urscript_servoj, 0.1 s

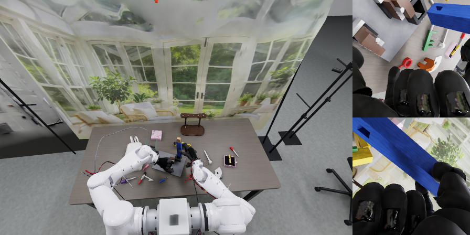R joints -83 -56 47 -94 -8 -2 -30, 493 -59 198, 34 94 -2, -94 34 -1, 21, tips -16 -134 205, -5 -157 197, -10 -118 108, 4 -116 106, 15 -113 97. L joints 35 -48 -10 -86 123 -33 53, 393 39 117, 25 -8 -96, -36 -93 -1, 50, tips -30 128 201, -13 179 193, -8 128 111, 4 125 96, 20 119 86. Camera -103 -8 1268, 65 -3 -76, -5 -100 -1
servoj([-1.4427, -0.9845, 0.8264, -1.6437, -0.1387, -0.0366, -0.5189]) # right
rq_move(200) # right
set_thumb([-0.016, -0.134, 0.205]) # right
set_index([-0.005, -0.157, 0.197]) # right
set_middle([-0.010, -0.118, 0.108]) # right
set_ring([0.004, -0.116, 0.106]) # right
set_little([0.015, -0.113, 0.097]) # right
servoj([0.6065, -0.8448, -0.1826, -1.5076, 2.1536, -0.5789, 0.9299]) # left
rq_move(118) # left
set_thumb([-0.030, 0.128, 0.201]) # left
set_index([-0.013, 0.179, 0.193]) # left
set_middle([-0.008, 0.128, 0.111]) # left
set_ring([0.004, 0.125, 0.096]) # left
set_little([0.020, 0.119, 0.086]) # left

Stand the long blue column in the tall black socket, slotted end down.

servoj([-1.4486, -1.0191, 0.8161, -1.6068, -0.1505, -0.0689, -0.5514]) # right
rq_move(255) # right
set_little([0.015, -0.113, 0.096]) # right
rq_move(112) # left
set_thumb([-0.029, 0.128, 0.201]) # left
set_index([-0.013, 0.178, 0.193]) # left
